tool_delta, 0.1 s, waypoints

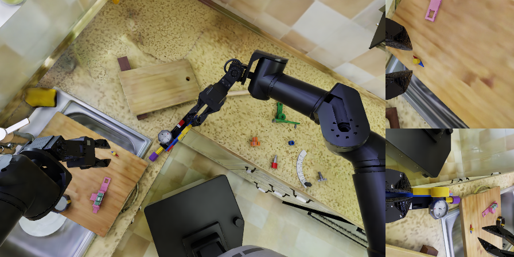R 92 714 161, -49 70 -52, -76 -5 65, 6. L -197 731 47, 27 96 4, -13 0 99, 34. Camera 799, 14 97 19, 99 -14 0

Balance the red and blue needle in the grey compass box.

R496492506503499501494 L499500514500500498499
